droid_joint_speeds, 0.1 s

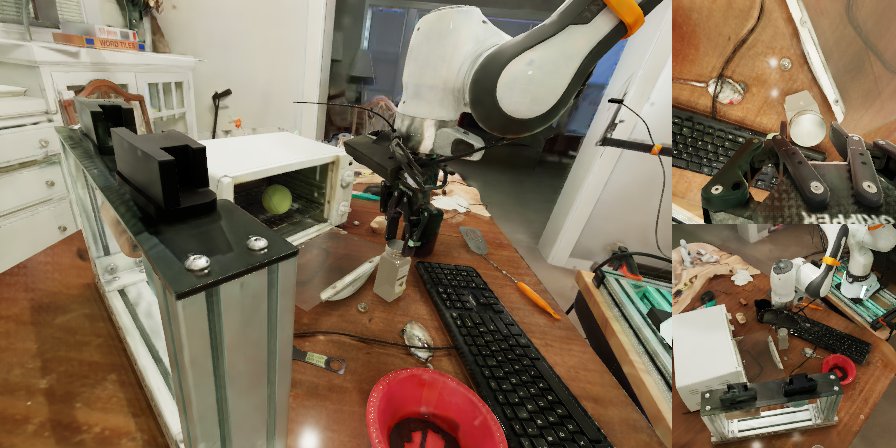R joints 19 12 -10 -133 3 145 142, 516 77 111, 0 -1 -100, 70 -71 0, 49. Camera 466 588 384, 28 -85 -45, -93 -36 11

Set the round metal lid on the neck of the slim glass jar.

[0.01, 0.00, 0.00, -0.03, 0.00, 0.03, 0.01, 0.22]
